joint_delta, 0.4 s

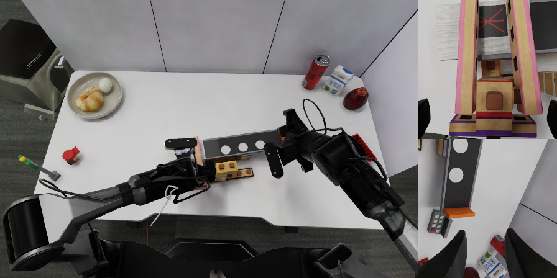R joints 34 71 -67 -15 59 -77, 281 -170 284, 56 14 -81, 73 39 57, 30. L joints -59 89 -62 23 61 -76, 219 77 156, 33 5 -94, 12 -99 -1, 99. Camera 2 0 859, 42 3 -91, 4 -100 -1

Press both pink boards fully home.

R499500502500496502501 L514514524513446486501
